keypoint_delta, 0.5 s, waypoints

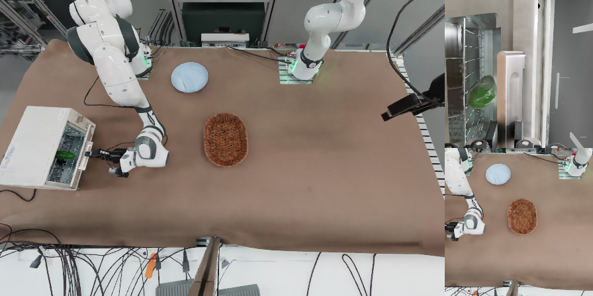R -609 778 231, -100 -9 3, 9 -100 0, 18. Camera 923, 0 95 32, 100 0 0

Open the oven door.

R483431497557670499472547503
